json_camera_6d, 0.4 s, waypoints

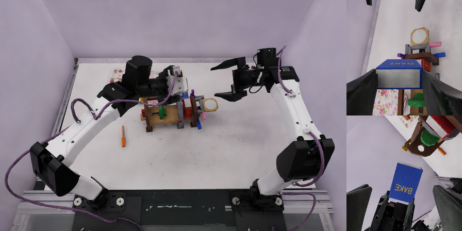R 161 -125 845, -66 -6 75, 17 96 23, 86. L 21 -95 799, 86 -11 50, 15 99 -4, 62. Camera 952, 0 -53 -85
{"right": {"position": [0.161, -0.125, 0.845], "rotation": [0.731, -0.282, 0.621, 0.174, 0.957, 0.231], "gripper": 0.086}, "left": {"position": [0.021, -0.095, 0.799], "rotation": [0.487, -0.110, -0.866, 0.151, 0.988, -0.040], "gripper": 0.062}}

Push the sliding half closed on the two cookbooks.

{"right": {"position": [0.167, -0.178, 0.872], "rotation": [0.670, -0.364, 0.647, 0.112, 0.911, 0.396], "gripper": 0.086}, "left": {"position": [0.006, -0.095, 0.819], "rotation": [0.575, -0.199, -0.793, 0.099, 0.980, -0.174], "gripper": 0.020}}
